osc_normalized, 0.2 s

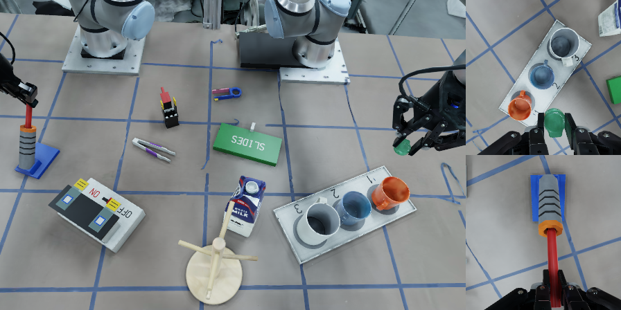R 380 -443 161, -17 7 -98, -35 -94 -1, 13. L 578 375 314, 0 0 -100, -55 -83 0, 27. Camera 881 -1 772, -51 8 -86, 2 100 8

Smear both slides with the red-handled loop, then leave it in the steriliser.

[0.009, -0.002, -0.016, 0.000, 0.000, 0.000, 1.00, 0.000, 0.000, 0.000, 0.000, 0.000, 0.000, 1.00]
